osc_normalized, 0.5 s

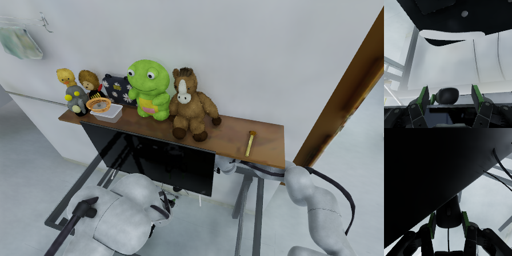R 538 81 41, -39 85 -36, 90 43 3, 50. L 448 186 37, 51 -39 -77, 61 80 0, 78. Camera -76 39 1141, 70 -2 -71, -6 -100 -3

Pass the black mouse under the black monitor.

[-0.036, 0.012, -0.024, 0.002, 0.013, 0.028, 0.76, 0.000, 0.002, 0.000, 0.000, 0.000, 0.000, -0.79]
